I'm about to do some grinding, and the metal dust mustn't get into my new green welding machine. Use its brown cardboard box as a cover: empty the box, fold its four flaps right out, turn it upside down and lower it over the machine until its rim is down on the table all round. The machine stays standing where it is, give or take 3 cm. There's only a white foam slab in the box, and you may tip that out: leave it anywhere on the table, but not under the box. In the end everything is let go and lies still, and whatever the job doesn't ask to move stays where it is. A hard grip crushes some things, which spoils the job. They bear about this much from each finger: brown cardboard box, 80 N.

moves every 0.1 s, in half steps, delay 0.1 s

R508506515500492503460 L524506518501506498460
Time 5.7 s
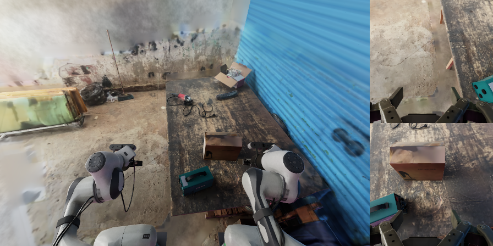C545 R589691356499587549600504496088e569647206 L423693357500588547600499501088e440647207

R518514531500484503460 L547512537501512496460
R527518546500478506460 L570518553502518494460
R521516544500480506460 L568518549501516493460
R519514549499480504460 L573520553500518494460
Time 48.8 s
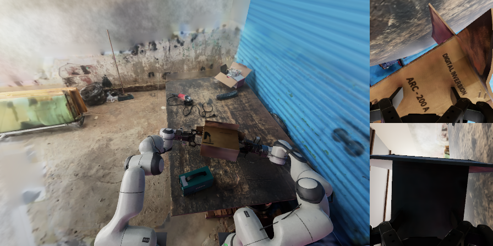C545 R599744426404498527497600495088e646687304 L536744440598508484518461590088e444682349

R440464494445498509500 L548476465448506534500
R440470497445498506500e487444497 L546482463448506534500
R440476500445496506500 L548488462449506533500
R442480501445496506500 L548490462449504533500
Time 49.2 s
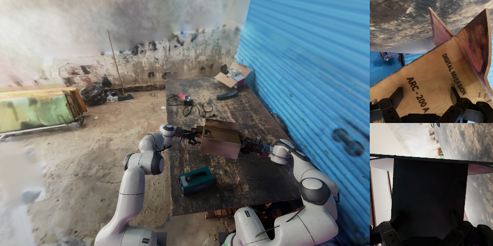C545 R599740425405501531491594469088e646679301 L536740439597517482520488597088e445676347

R444476505446494505500 L546484460449504533500
R442470506445492503500 L548478459447504532500
R443458509445490503500 L546466458447504532500
R443450512445488501500 L546456458446504530500
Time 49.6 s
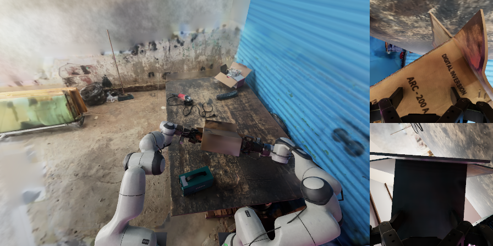C545 R600738425406507533487582444088e645673300 L536738438595524479518515597088e446673346

R442438514445484501500 L543446458447504529500
R440430515444482498500 L542438457447504529500
R442418516444480498500 L542428457447506526500
R445412519446478496500e452460548 L545422459445506525500
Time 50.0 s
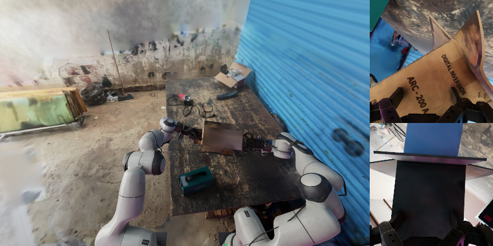C545 R600731426406515529486563424088e641666302 L535731435592529475512542590088e447669345

R446410520446478496500e453472552 L546418460447506523500
R449412520445476493500 L548418459445508522500
R449418520447476492500 L549424460446508520500
R452424520445476491500 L549428460445508519500
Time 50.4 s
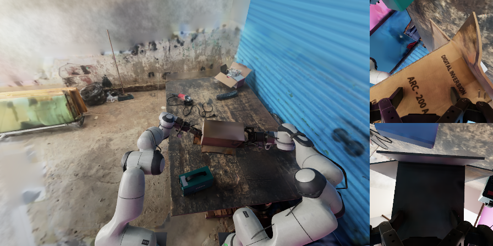C545 R599719428405523521490540409088e636660306 L534719433590529469505565575088e447667344

R452432523447474489500 L549436463446510517500
R452438523445474488500 L550440466446510515500
R452456520461478491500 L549460473461510512500
R451474519477480496500 L549478481476510506500
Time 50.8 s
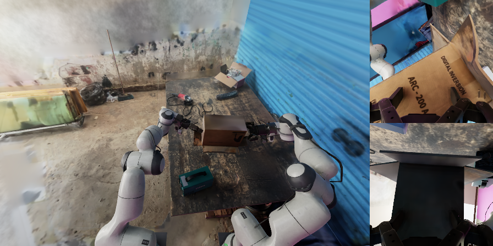C545 R600710429406532508496514401088e631659312 L534710430588526461500583556088e447667344

R450488516489484501500 L550490487487508503500
R451494511493486505500 L552496488493508502500
R451494509495486506500 L552494488494508500500
R451490509495486506500 L552490488496508502500
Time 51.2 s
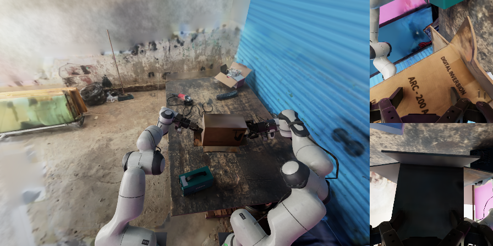C545 R600709430406535505498509400088e629660315 L533709429588525459500586551088e447669345

R451486509496486505500 L553488487496506502500
R451484509496486505500 L553486487496506502500
R451484509496486505500 L553486487497506500500
R451484509496486505500 L553486487497506500500
R437484491497482503500 L538486461496504502500
R421484473497478500500 L523486436496502502500
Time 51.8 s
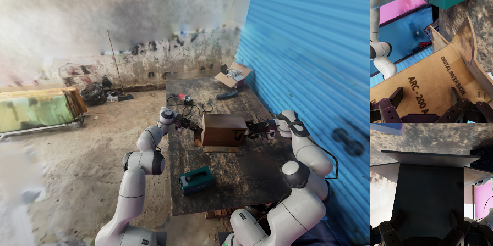C545 R600710430406534505498508400088e629661315 L533710429588525459500586551088e446669345

R407484456496474499500 L508486410497498503500
R408486457497476497500 L510484417
R403486447498474496500 L504480404499496504500
R402486439500474494500 L505480397499496504500
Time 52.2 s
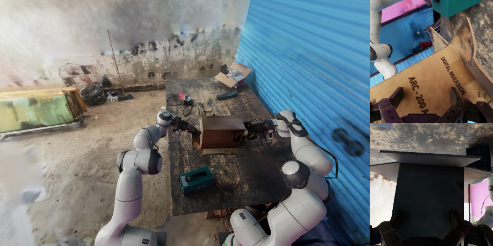C545 R595709427406534500503507400088e628659315 L529710423588524460498587549088e444659340

R400486432499472492500 L502484389499496504500
R410486443500476494500 L510484407
R408486438501476493500e481460479 L509482408500498503500
R405486436500476494500 L506480409500496503500
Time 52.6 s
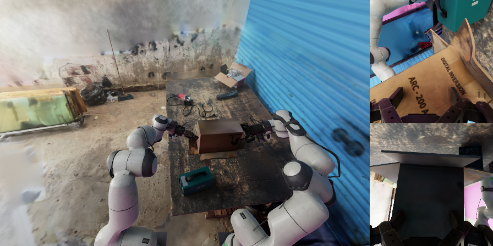C545 R589709420407536494509506401088e627654312 L523710411589526462495587549088e442645331

R402488431501476493500 L502482405
R410490443501480496500 L510480422500496503500
R408492441502480494500 L507478423
R405492439502478494500 L506478421502494504500
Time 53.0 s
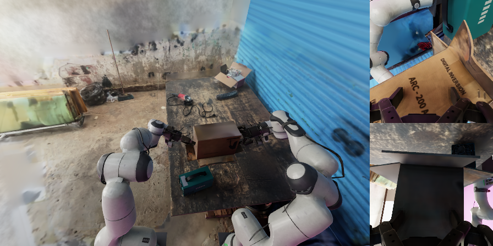C545 R583709412408538488515506401088e625649307 L517711400589527464493587548088e440636321

R400490432502478494500 L498476415502494504500
R409488444501480496500 L508476431
R407488440500480497500e473464480 L504474430500494503500
R405486439500480500500 L502474429502494501500
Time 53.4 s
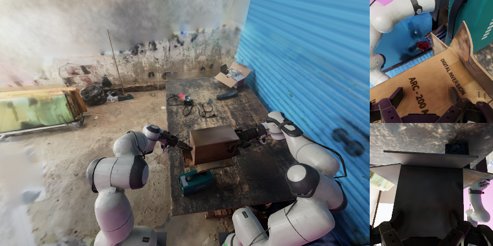C545 R577709405410541484520506402088e622643304 L512711389590528467490588547088e438629311

R400486432500478500500 L497476422502492501500
R411486444500480500500 L507476438503494500500
R410486440500480500500 L504474436503492500500
R406486437500480500500 L500472435503492500500
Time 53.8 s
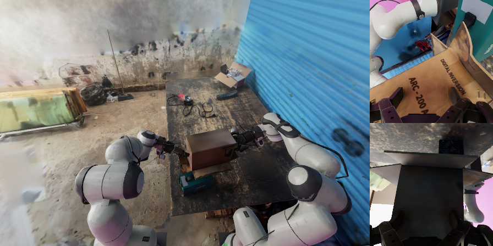C545 R570710397412542479526506404088e620639300 L506711378591529470488588546088e437624301

R402484431500480503500 L495470428503490500500
R411482441500484503500e471472481 L502468447503492500500
R409484437499484504500e465468476 L498468446503492500500
R409484431499486504500 L494468442504494498500
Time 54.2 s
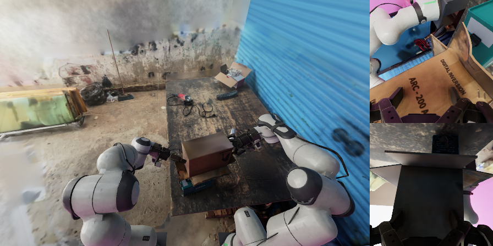C545 R564710390413543474531505405088e616635297 L501712367592529474485588545088e436620290

R402484423498486506500 L487470434504494498500
R412484437499486504500 L496470449
R412490434499486504500 L492476447
R412494437500486503500 L493480450502500501500
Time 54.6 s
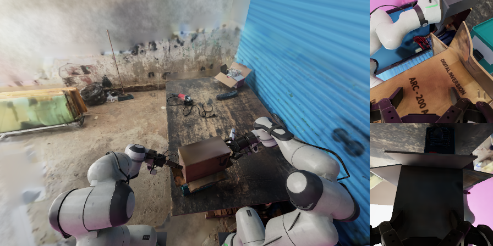C545 R558711382414542472533506406088e612631293 L496712357594528479484588545088e435618280

R412496437499486504500 L491482451
R417494441499488504500e460476482 L493482458
R426498454498488506500e478488492 L503486474
R436500467498490506500 L512490489
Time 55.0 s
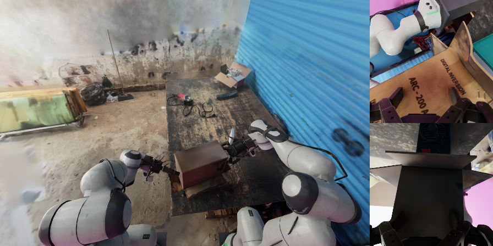C545 R553714375415544471535506407088e607627290 L491715349594529480482588545088e435617274

R443500478498490509500 L519492503504504498500
R446500486498490509500 L521492510504504498500
R448498488498490509500 L522492511504506498500
R448496490498490509500 L524492512503506497500
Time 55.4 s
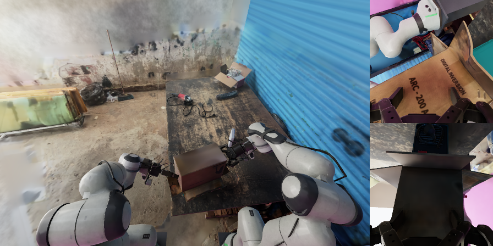C545 R552717373415544471535506407088e606627289 L490718347594529481481588544088e435617273

R448498493498490509500 L524494515503506497500
R448496493498490509500 L524496515503506497500
R449492496498488509500 L524490518503506497500
R449486496497488510500e524516518 L526486516501506496500
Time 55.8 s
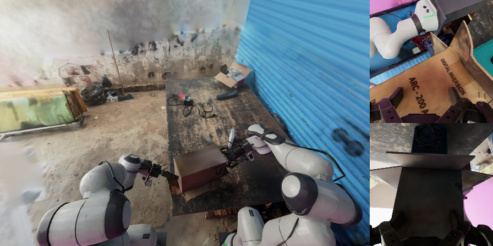C545 R552720372415545471535506407088e606627289 L490720346594530482481587545088e435617273

R450482497497488510500 L527482518501506496500
R450478497497488510500 L527480518501506496500
R450478497497488510500 L527478518501506496500
R450478497497488510500 L527478518501506496500
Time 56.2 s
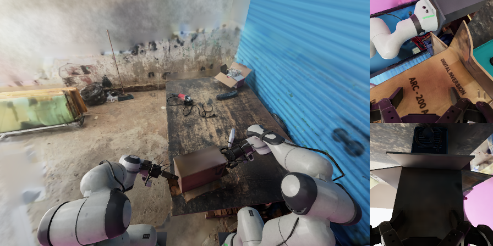C545 R552721372415545471535506407088e606627290 L490720346594530482480587545088e435617274

R450478497497488510500 L527478518501506496500
R450478497497488510500 L527478518501506496500
R449478502498488509500 L526482522502506494500
R451480506499490507500 L527486527504508495500
R450480510499490507500 L526488532505508494500
R450480513500490506500 L524488536504508493500
R450492510499490507500 L526498537504506493500
R451504509498490509500 L527508536502506491500
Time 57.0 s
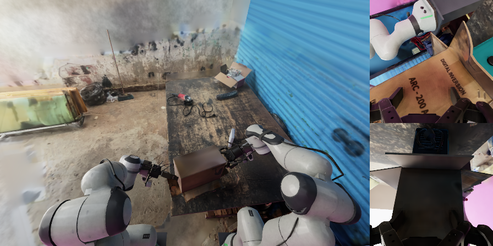C545 R551722373416546471535506407088e606627290 L489722347594530482481586547088e435618275

R452514504499490510500 L530516533501506493500
R452520504498490512500 L530520533501506493500
R453540503498490514500 L531538534501506493500
R455556504498490514500 L533554535501504493500
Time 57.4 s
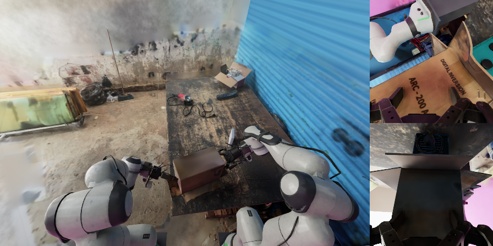C545 R551727373417548471536506407088e607628292 L489728347594530482481586547088e434618281

R455546504498490514500 L534542537501504493500
R455554504497490516500e582568545 L534552537501506493500
R456560502497490516500e582574548 L536558538501506493500
R456546505498490514500 L538542539501506493500
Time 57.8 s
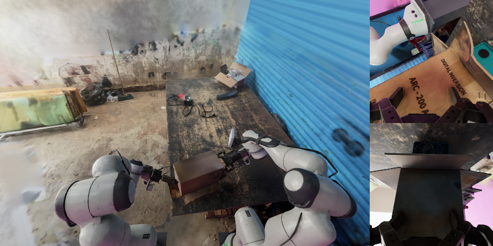C545 R550737373417547471536506407088e613632296 L488738346594530482482586547088e433620291

R456554505497492513500 L538552539499504492500
R456562502497490513500 L538558539499504492500
R456550502498490512500 L539546538501504493500
R455552504498490512500 L539548538501506493500
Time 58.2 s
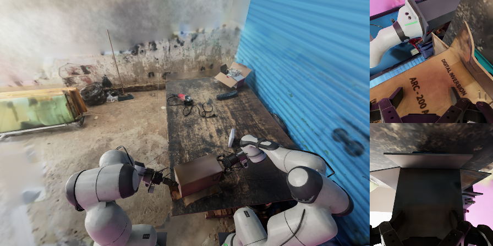C545 R550747372416546471535506407088e619638299 L488748347594530482482586547088e433624301

R455548504499490510500 L540544539501506493500
R456544505499490510500 L542540540501504493500
R456538505499490510500e540564539 L542534540501504493500
R456530505499490510500e537562536 L540526539501504493500
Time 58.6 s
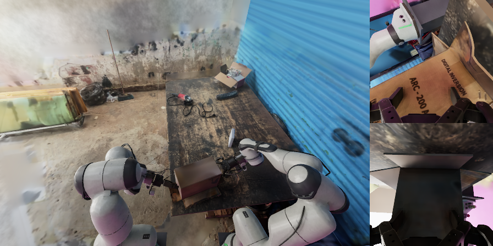C545 R550756372416546472535506406088e623643303 L488757347594530481482586547088e432628310

R454524505498490512500 L540518539501504493500
R455518504498490512500 L540512539501504493500
R456510505498490512500 L542502540501502493500
R455508507499488510500 L543502539501502493500
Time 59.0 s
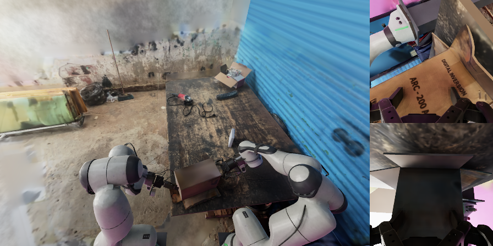C545 R550760372416546472534506406088e626647304 L488762347594529481483586548088e432631315

R455508507499488510500 L543502539500502494500
R455510507499488510500 L542504538500502494500
R455512507499488510500 L542506538500504494500
R455508507499488510500 L542502538501504493500
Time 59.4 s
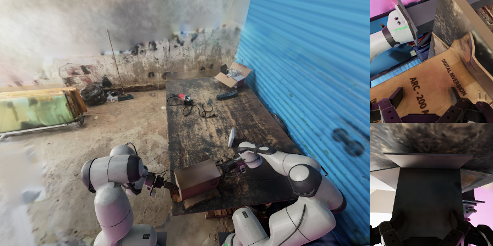C545 R550762372416546472534506406088e627648305 L488764347594529481483586547088e432633317

R455504507499488510500 L542500538501504493500
R455502504499488510500 L543498536501504493500
R455502504499488510500 L541498535501504493500
R456502502499488510500 L541496535501504493500
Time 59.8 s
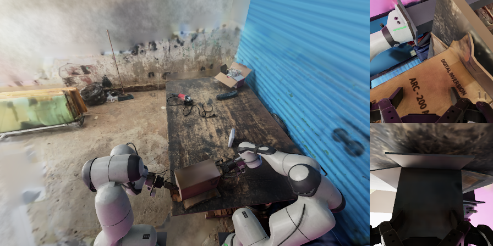C545 R550763373416546472534506406088e627649305 L488764347594529481483586547088e431633317

R456500502499488510500 L541496535501504493500
R456500502499488510500 L541496535501504493500
R456500502499488510500 L541496535501504493500
R471500504499490507500 L528498523501502496500
R486500504499494504500 L514498514
R502500504500496503500 L500500503501500498500
R516500506500500500500 L485500493
R542488515 L460488485
R568474525 L435474482
R588462535 L415460481
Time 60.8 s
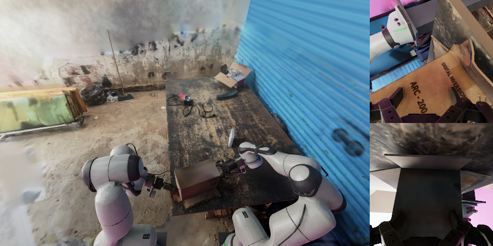C545 R552763372415545473533506406088e628649305 L487765345594529482483586547088e431633317

R577464536 L426458485
R568430534503494497500 L437418489
R556396529501494496500 L449382489
R552362528500492494500e479454459 L453348487499506504500
